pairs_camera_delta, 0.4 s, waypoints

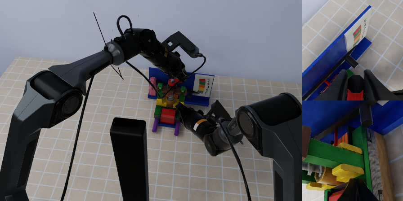R 100 35 927, -36 -32 88, 61 63 48, 0. L 94 -86 873, 55 28 79, 50 64 -58, 14. Camera 766, 0 -67 -74

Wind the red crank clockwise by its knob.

R: position x=+5 y=+27 z=+11 rotation rx=-5.1 ry=+1.6 rz=-1.2 | L: position x=+6 y=+28 z=-14 rotation rx=-0.5 ry=-0.1 rz=+0.1 grip=-14
